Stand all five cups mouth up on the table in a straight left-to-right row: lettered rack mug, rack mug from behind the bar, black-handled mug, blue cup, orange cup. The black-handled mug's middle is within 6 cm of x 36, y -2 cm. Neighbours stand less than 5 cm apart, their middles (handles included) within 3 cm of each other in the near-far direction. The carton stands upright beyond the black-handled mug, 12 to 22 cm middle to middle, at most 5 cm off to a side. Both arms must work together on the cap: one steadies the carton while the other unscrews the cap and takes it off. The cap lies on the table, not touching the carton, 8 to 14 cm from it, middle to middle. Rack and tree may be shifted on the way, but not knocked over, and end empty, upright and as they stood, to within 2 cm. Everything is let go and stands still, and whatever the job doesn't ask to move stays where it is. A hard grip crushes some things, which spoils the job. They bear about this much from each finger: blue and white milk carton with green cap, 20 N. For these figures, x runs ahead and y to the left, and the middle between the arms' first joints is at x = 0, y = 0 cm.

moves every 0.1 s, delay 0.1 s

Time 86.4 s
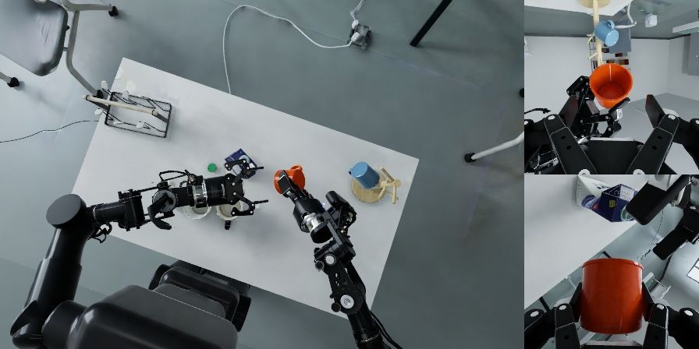C586 R513736264470568567437433539064e556682164 L500733259597521515486494599086e377721235

hold
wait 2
L512502502
L524505504
L528502502
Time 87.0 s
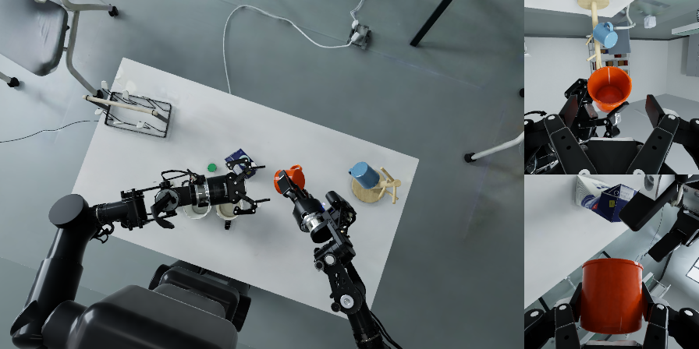C586 R513736264469568567437433539064e556682164 L504735260596521516485494599086e381721235

L527502501
L523501501
L520501500
L511499500500500500464e511492503
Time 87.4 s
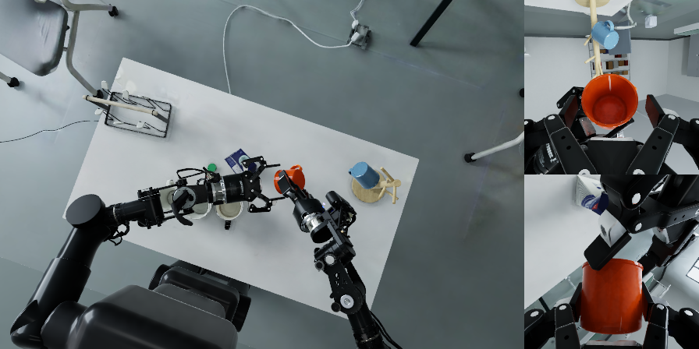C586 R513736264469568567437433539064e556682164 L513737261596521516485494599086e389721235

L504499499500500501464e504493504
L500498501501500500474
L500497500501501500483
L500497500501501500483
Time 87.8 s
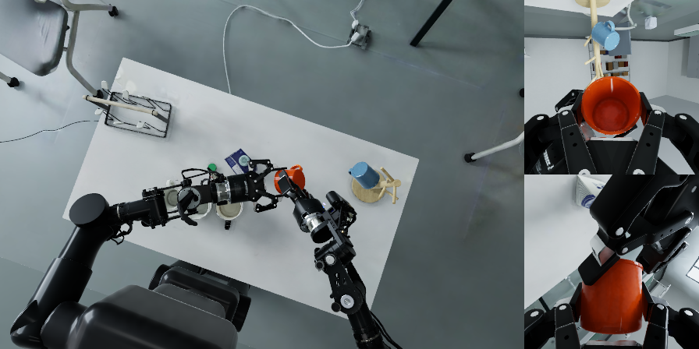C586 R513736264469568567437433539064e556682164 L514737261596522515486494599068e391719235

L501497500501500500483
L501498500
hold
hold
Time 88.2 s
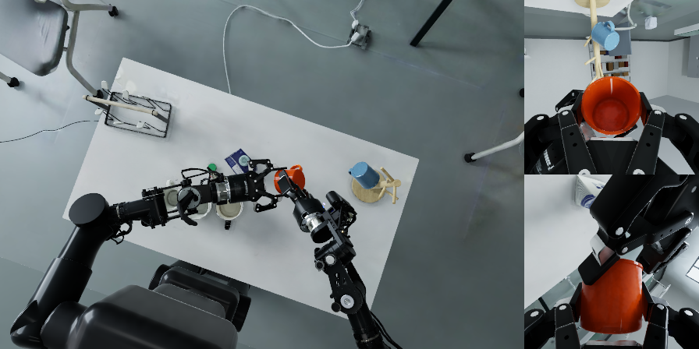C586 R513736264469568567437433539064e556682164 L514737261596522515486493599068e391719235

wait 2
R500500500500500499521
R500500500499500499521
R500500500500500500517
R499498501 L499502500
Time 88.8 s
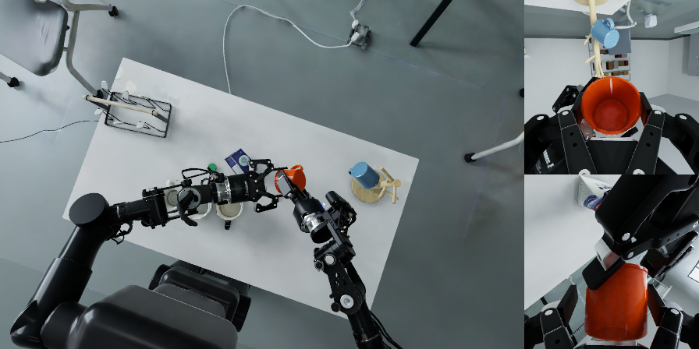C586 R513736264470568566437434540082e556682164 L515736261596522516486493599068e391719235

L499502500
L499502500
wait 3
R506487488
R512474475
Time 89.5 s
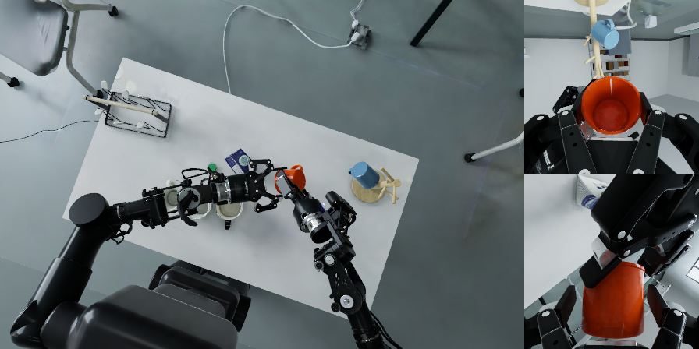C586 R513735262469568566437433540084e556680162 L514736261596522516486493599068e391719235

R522470475498496493500
R527474480497492487500
R537483495495485478500 L498511491519506504490
R545494504492480470500e491480526 L497521482538511509490e496485510
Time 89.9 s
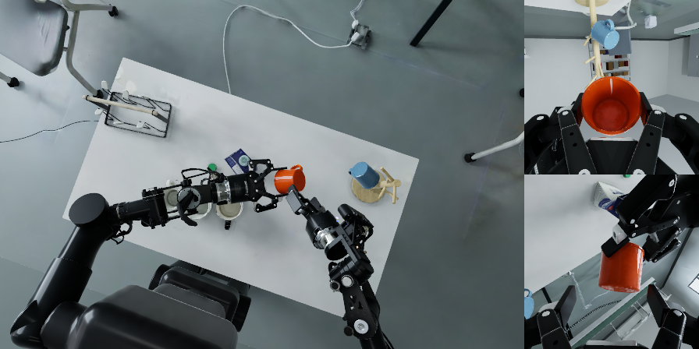C586 R525726254475577559421449534084e556674158 L514738259596522515489482598068e391718236

R548506512490477466492e487483539 L496526478545514510490e498482511
R549515514489475463492 L496522479546516509490
R545527514488476464494 L496524479545517509490
R547534512488476464500 L497523478545518508490
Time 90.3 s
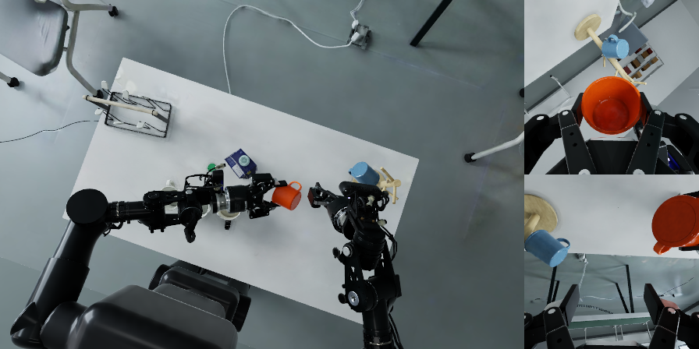C586 R545732259502590543400499506077e550668171 L512749250595528510515426566068e391712239

R545542510488477466500 L497522478544519507490
R544550510488477466500e477507538 L497522478543520507490
R540556509488478468500e476513538 L497523479543521507490
R539552509489480469500 L498523479543522507490
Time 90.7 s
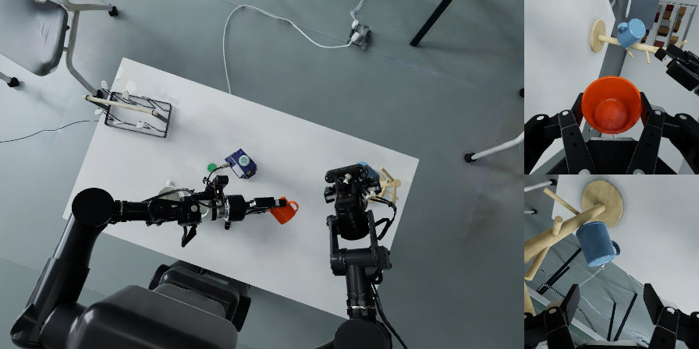C586 R562747263529589536411539476077e543667183 L511758242594533504533406511068e395707241

R521532505493489483500 L499522478542523507490
R504513500497497496500 L499521478542524507490
L498521478542524507490e520489496
L498522478542524506490e520491494
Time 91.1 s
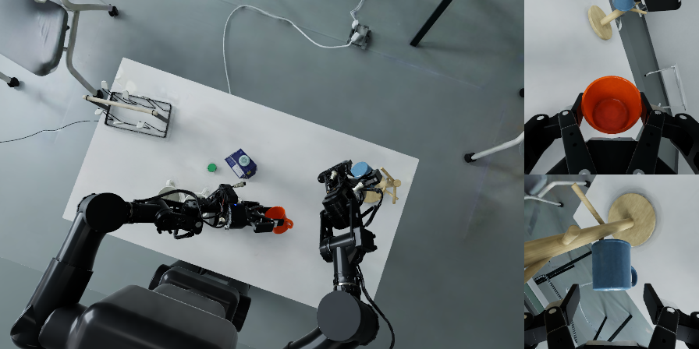C586 R569758265542584534425554461076e538672191 L509768233590544497535425444068e403701240

L498523477541525506490
L498523476541526506490
Re496495503 L500523479536523505490e506513493
Re495494503 L499525482529519504490
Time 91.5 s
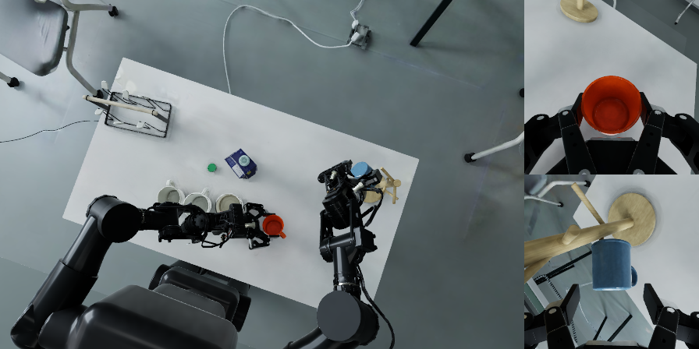C586 R569758265542584534425553461076e538672191 L508778225584555495511475404068e410699238

R501498501 L499526489518510502490
L499525493510505501490
L499521496503502500490
L500517499
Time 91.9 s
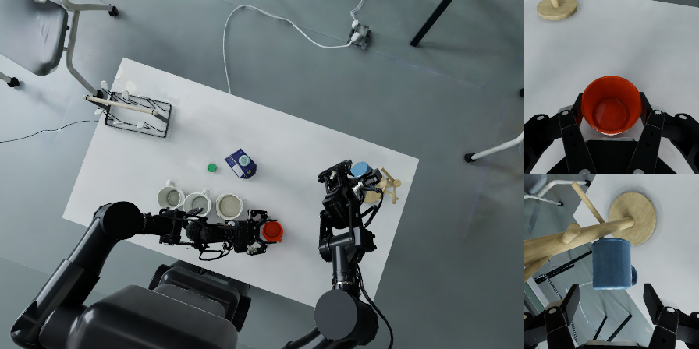C586 R569758265542584534425554461076e537671191 L507789221581558497496500400068e406712235

L500509500
L500504499
L500501499500500500516
L500501500500500501516
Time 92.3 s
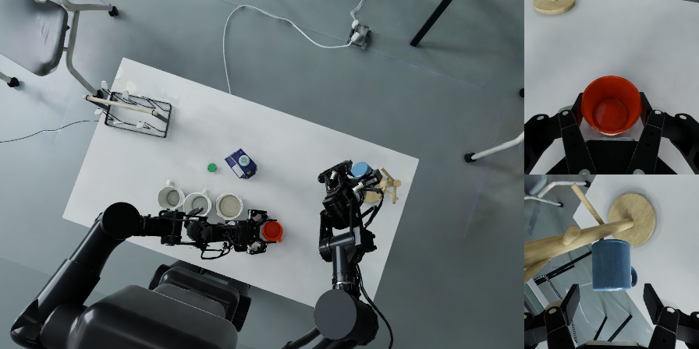C586 R569758265542584534425554461076e537671191 L507791221582558497496499400069e404717233

L500500500500500501513
hold
hold
hold
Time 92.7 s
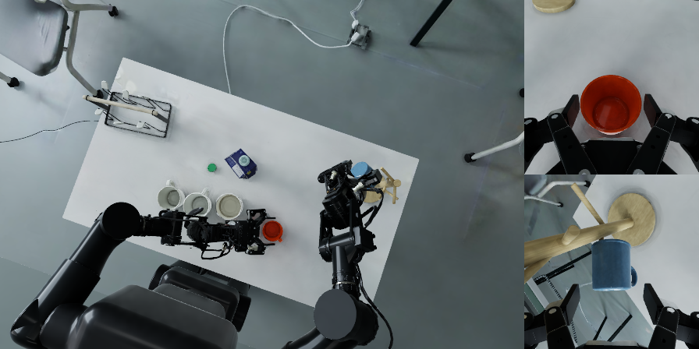C586 R569758265542584534425554461076e537671191 L507791221581559497496499400082e402716234

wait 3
L489489500
L478478501
L471468505
L470463506
Re496496502 L482476505e477488511
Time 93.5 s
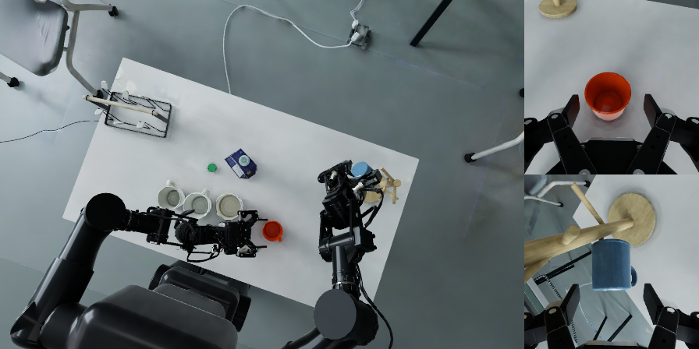C586 R569758265542584534425554461076e537671191 L499781220581559496496499400082e397711239

Re496496502 L494492505e489499503
L499501502
hold
hold
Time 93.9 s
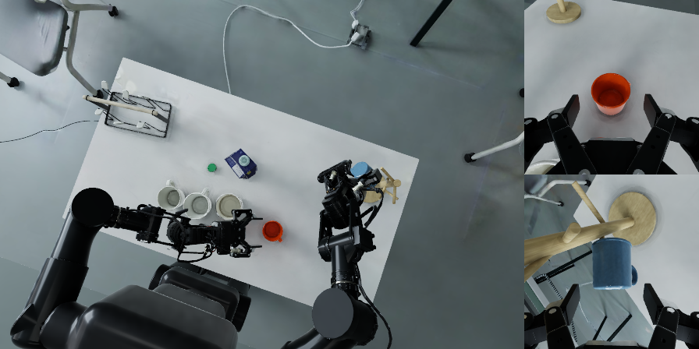C586 R569758265542584535425554461076e536670192 L496777221581558497496499400082e392708241

L499502500
hold
hold
hold
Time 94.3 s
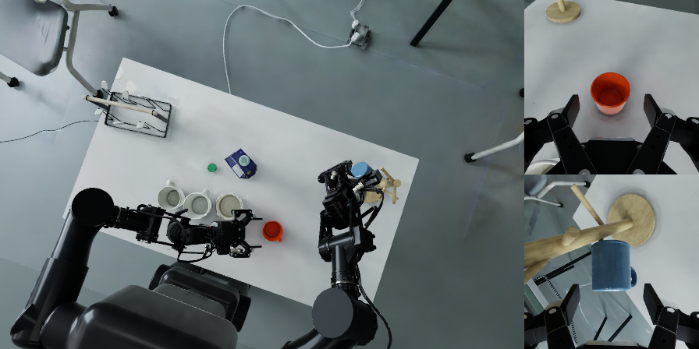C586 R569758265542584534425554461076e536671192 L496777221581558496496499400082e391709241

hold
R505509505 L489481513502495491505
R510518509 L479461525503490481505
R512523507 L471456531502488479500
R511522506 L470457531502487480500
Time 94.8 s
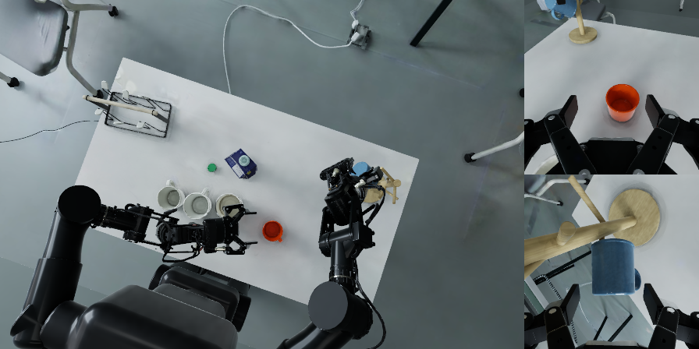C586 R572762268542584535425554461076e534675194 L492766227590543505505503400086e382709242

R509519505 L470456532502487479500
R508516504 L471455531502487479500
R505509502500500499469 L471456532502487479500
R502504500500500499469 L472455531502488479500e466514482
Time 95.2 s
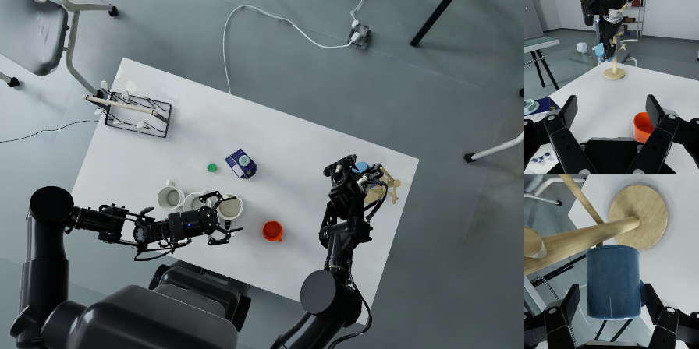C586 R575768270542584535425554461072e532682197 L481747240596512523523502403086e366709240

R500502499500500500478 L482476519501492488500e478512486
R499502499499500501486 L492496506499497497500
R495497501499499500486
R492491503499499498486
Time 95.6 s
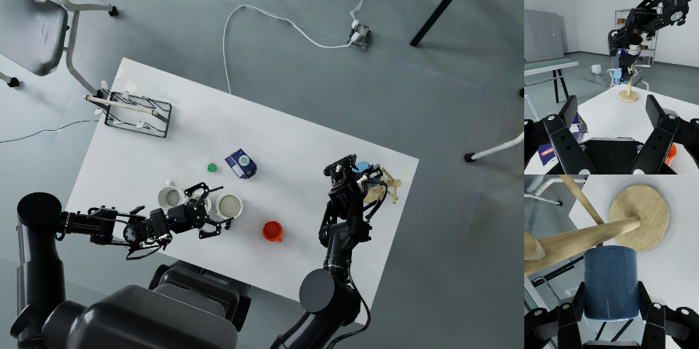C586 R575768270543584535426554461060e531682198 L475739246595498532532500405086e358713235

R488484506499499497490 Le495508493
R486481508499499497490 Le494510492
R480478510498499498490
R477476511
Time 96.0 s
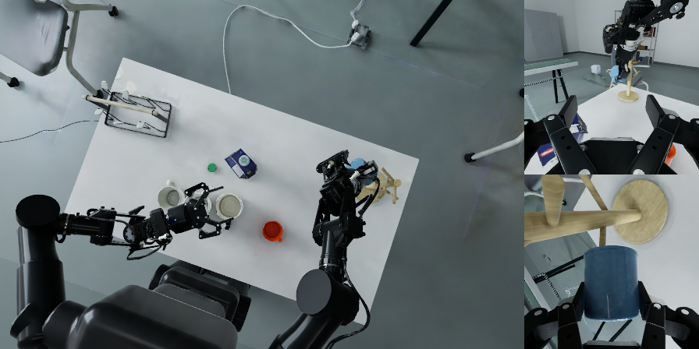C586 R569761273546583533428556459060e529678199 L475739246595498532532499405086e357714234

R470470510499502504490
R464467506500505509490
R457463502502509518490 Le495509492
R453464496502512525490 Le495509492
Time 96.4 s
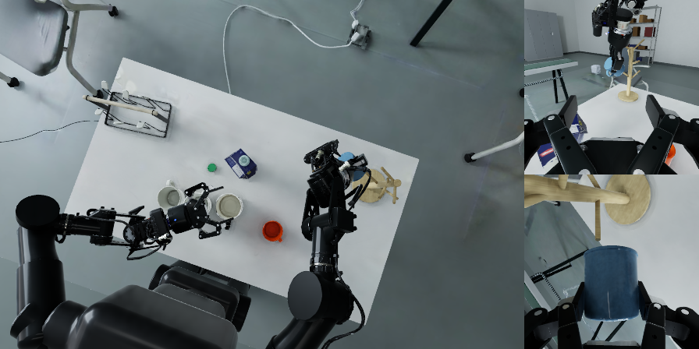C586 R554750275536589530418545464060e526670199 L475738246595498531531500405086e357715234

R452465491503515529490 L499502501
R449469488504515531490e512473482
R448476483504515533490e519475476
R451481479503515533490
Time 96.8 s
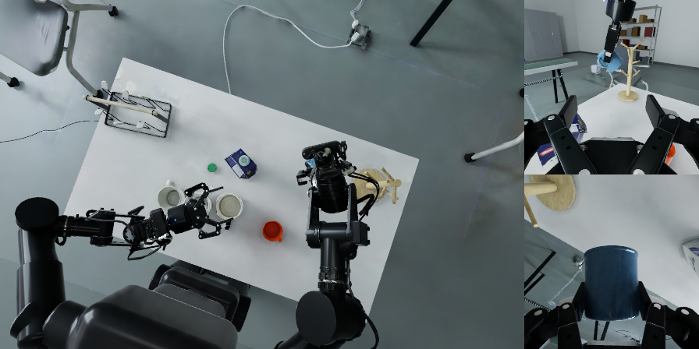C586 R532738270499595530401504485060e531661192 L475738246595498532532499405086e356716232

R448487477503515535490
R445490477504515535490
R445497477504517535490
R445501478504518535490e524504469
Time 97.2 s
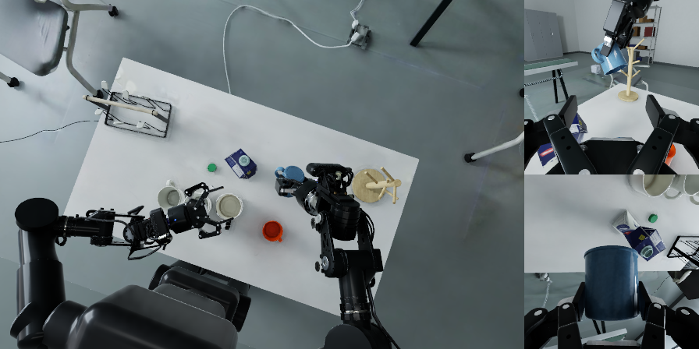C586 R511734262465585538408460503060e540658182 L475738246595498532532499405086e356716232

R445508479503520535490e522513475
R445512480502522535490 Le498504496
R466509486501513521490 Le498504496
R489504492499503506490
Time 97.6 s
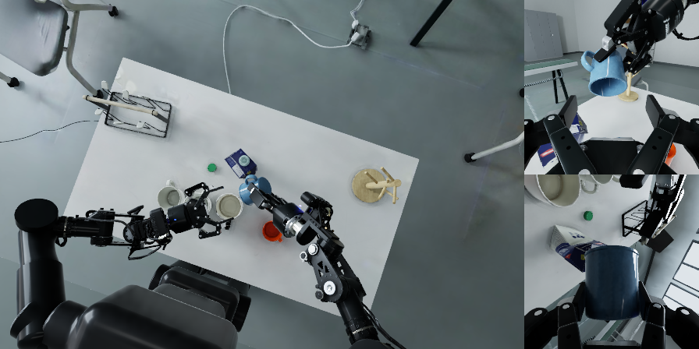C586 R490737255443561555440423523060e548663173 L475738246595498532532500405086e356717232

R500497502
R501498502
R500497502
R500498501
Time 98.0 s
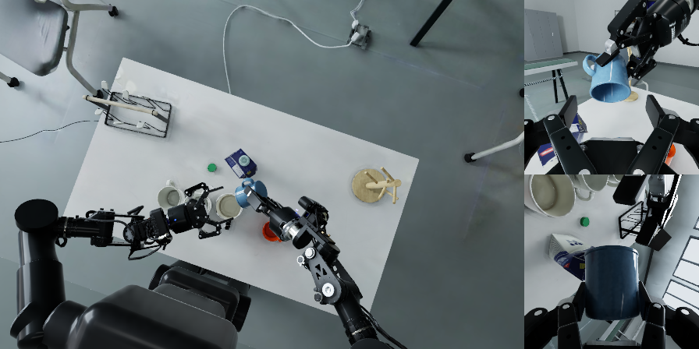C586 R488738254442560556442422524060e549664172 L475738246595498532532499405086e356717231

hold
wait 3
L511499503
L522499508
L526497508
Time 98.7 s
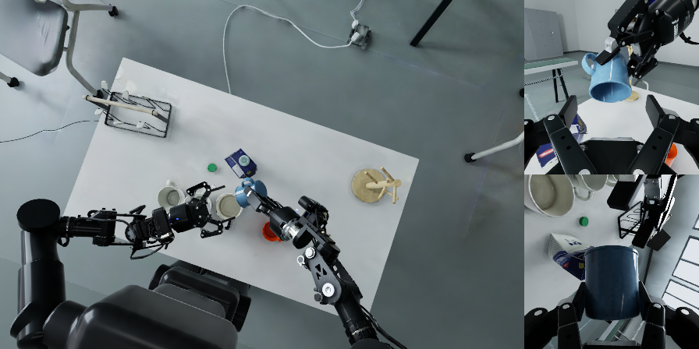C586 R488737254442560556442422524060e549664172 L477739247595499532532499405086e357718232

L524497508
L521497506
L518497505
L510498502500500499461
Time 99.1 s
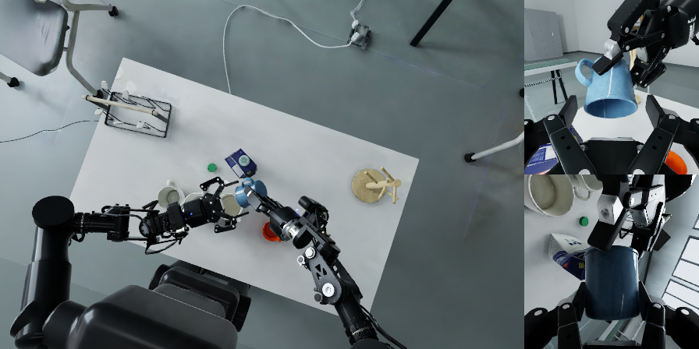C586 R488737254442560556442422524060e549664172 L487738250595499532532499405086e365720234

L504498501500500499461
L501499501500500500472
L501499499500500500484
L501499499500500500484
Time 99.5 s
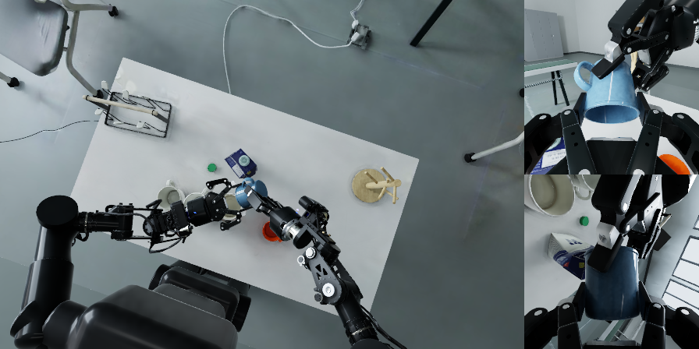C586 R488738254442560556442422524060e549664172 L488738251595498532532499405065e367720234

L500499499500500500484
hold
hold
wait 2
R499500500500500500522
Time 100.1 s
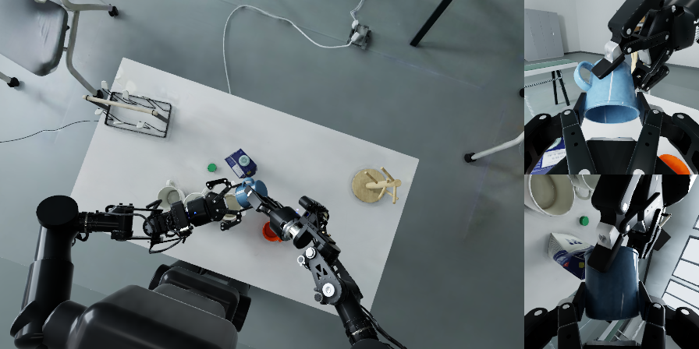C586 R488737255442560556442422524060e549664172 L488738251595498533532499405065e367720234

R500500500500500500522
R500500500500500500518
hold
hold
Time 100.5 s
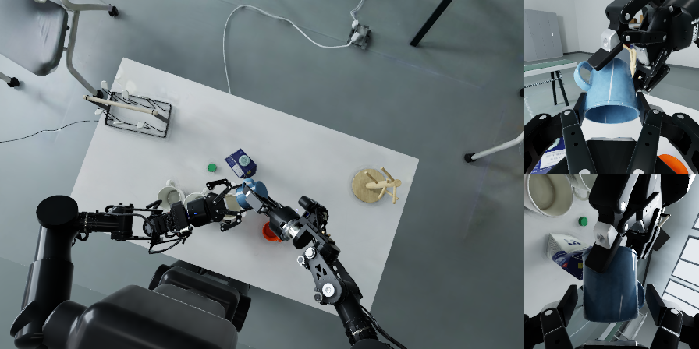C586 R488737254442559556443422524081e549664172 L488738251595498532532499405065e367720234

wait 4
R510491491
R520481481
R530478480501503499500
R534481482501505498500
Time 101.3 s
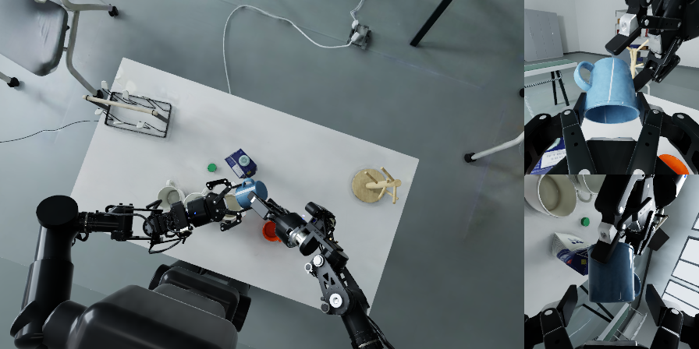C586 R493733250442560556442422524081e551662165 L488738251595498532532499405065e367720234

R542491488502510497500 L505502505482497504490
R548499494502515496500 L510504510464493509490
R554509500502519494500 L512500503459491508490
R555513504502521493500 L511501498459489507490
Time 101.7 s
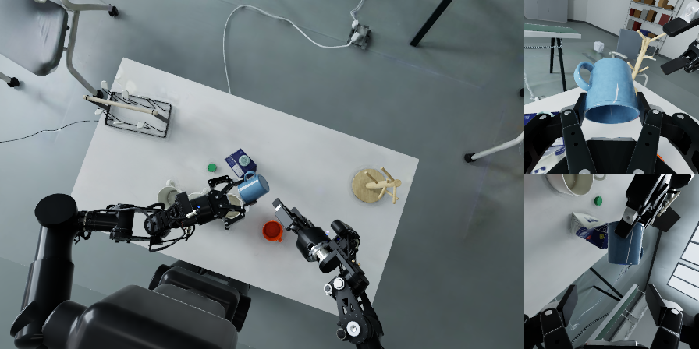C586 R514730247459561568443425533081e554662151 L490741255590523538544465417065e370719236

R556516503501522493500 L509507490458487506490
R556517503500522494500e503509490 L508509485459484505490
R556517503500522494500e503509496 L506515478459482505490
R556516504500523493500 L503516479460481506490
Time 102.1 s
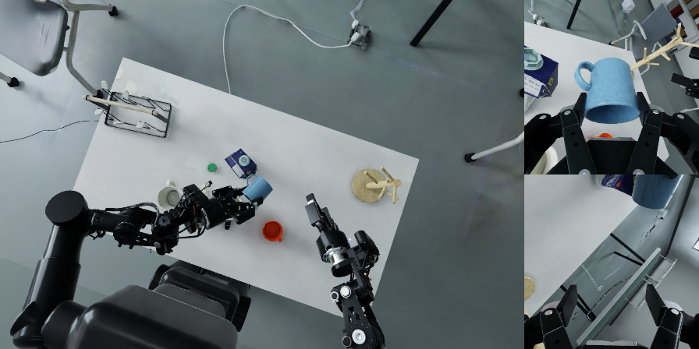C586 R534736249485562577447429547081e555664147 L492746250580549534560433457065e379716238

R533511501499513496500 L499520478459478507490e529464513
R508506499499503499500 L499522475459477507490e525483504
R500502499 L500523475461477507490
L500524476461476507490
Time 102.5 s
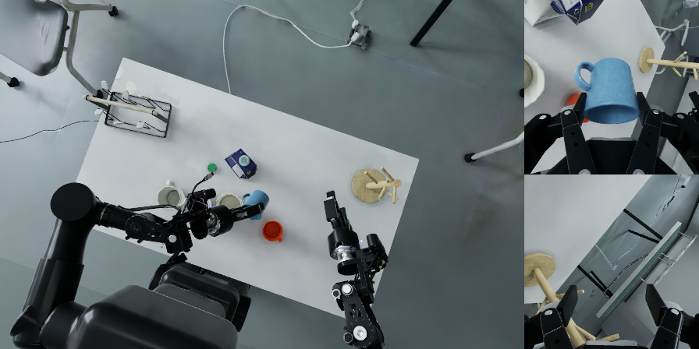C586 R545739250500563578452432555081e555665147 L491756241565574520570432521065e389704243

L498528477461475508490
L497530479462474509490
L497531483465475510490
L497532485467475510490
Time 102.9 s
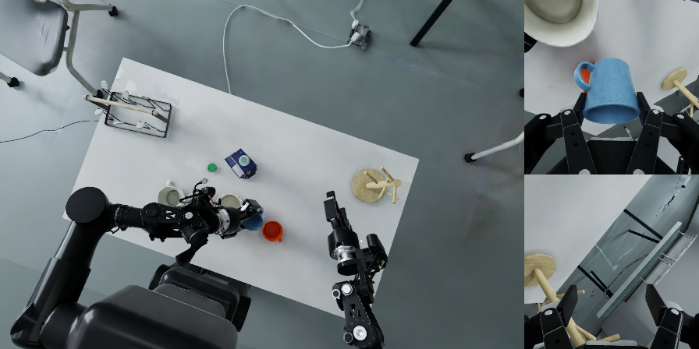C586 R545739250500563578452432555081e555665147 L490767232552585495558469575065e395709240

L498534496478481508490e512494499
L499537500486486506490
L499534499493493503490
L500531497497498501490
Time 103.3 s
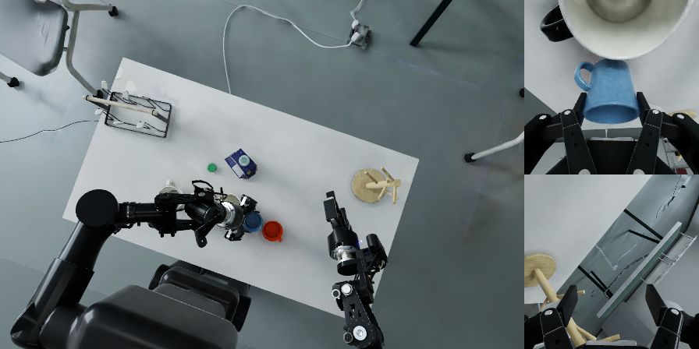C586 R545739250500563578452432555081e555665147 L489783229546587481539499592065e400709239

L500525498e507501497
L499519498e507496499
L500508502
L501502501
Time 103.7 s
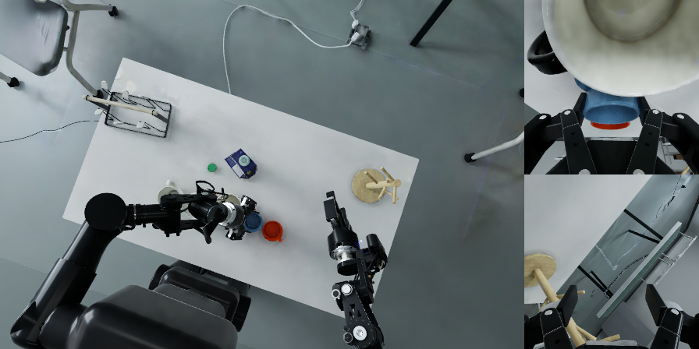C586 R545739250500563578452432555081e555665147 L489790229546587481538500592065e402710237

L501499499501501499517
L501500500500501499517
L500500500500500500514
hold
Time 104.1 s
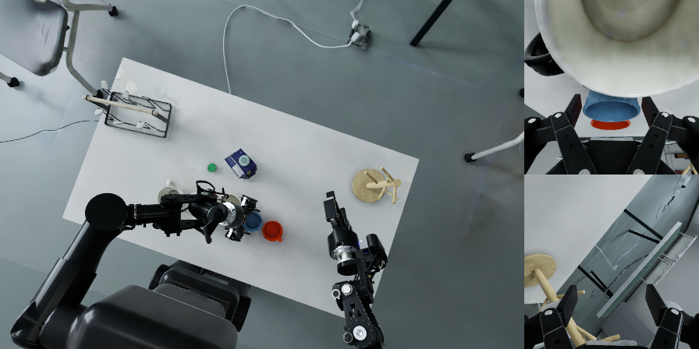C586 R545739250500563578452432555081e555665147 L489790229546587481539500592079e402710237

hold
hold
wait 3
L495487502
L489474504
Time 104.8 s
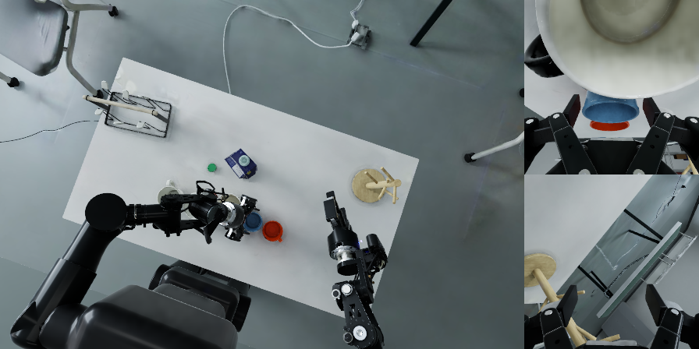C586 R545739250500563578452432555081e555665147 L488790229546587481539500592080e401709238

L484466510502499499500
L481464512503499499500e478467517
L472466516507498498500e468465517
L463468523513498497500
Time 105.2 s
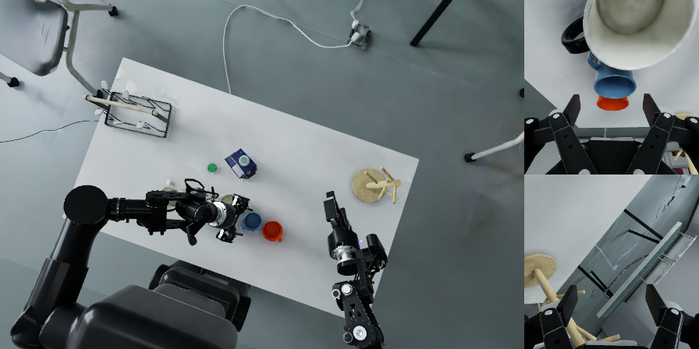C586 R545739250500563578452432555081e555665147 L482776231547586483538497592080e392702243

L452475525517496494500
L447479527519495492500
L442484527518495491500e433479493
L442484528518494489500e433475486
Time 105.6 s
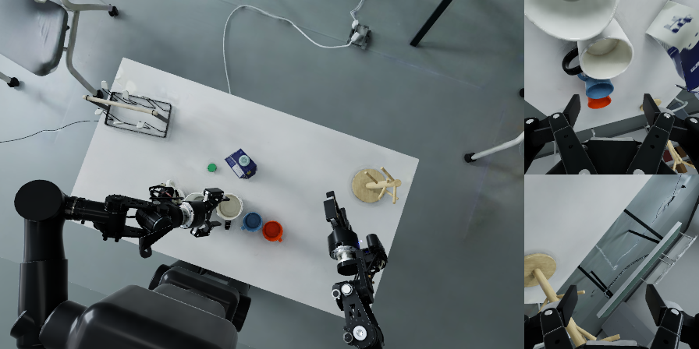C586 R545739250500563578452432555081e555665147 L465766240556582506532471590080e370694244

L441483530518494488500
L442484529517494487500
L440485529515493487500
L439486528514492487500
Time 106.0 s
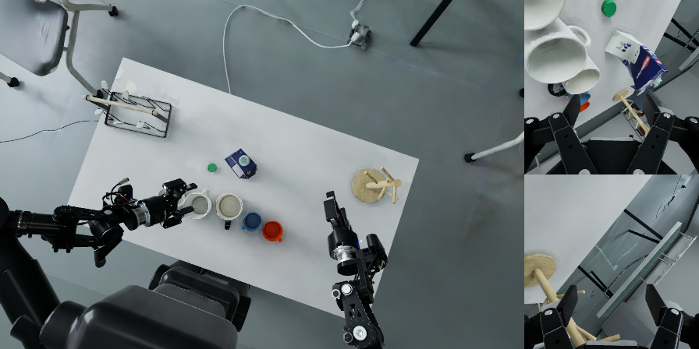C586 R545739250500563578452432555081e555665147 L444757251571564530518442580080e345686235

L438486528514492489500
L437486525514492491500
L437484524514492494500
L437484522513493495500
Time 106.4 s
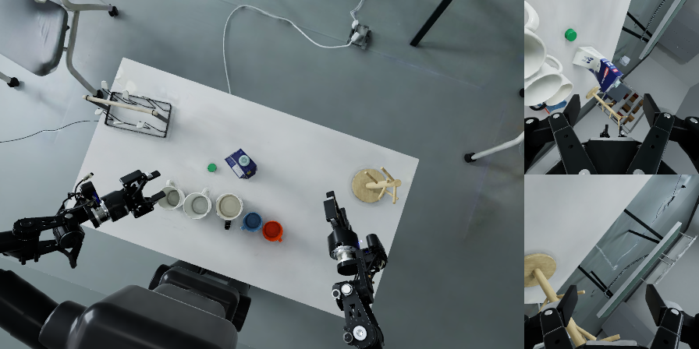C586 R545739250500563578452432555081e555665147 L422749261577542548500425566080e329679219

L437483520514494497500
L437483519514494498500
L461491511507496500500
L484501504
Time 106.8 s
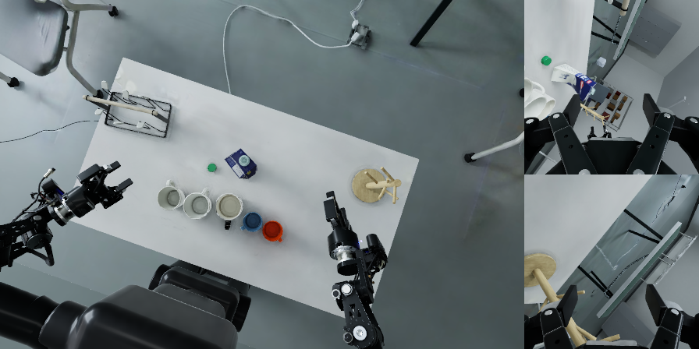C586 R545739250500563578452432555081e555665147 L400741269576527559491414550080e324673209

L498502499
hold
hold
hold
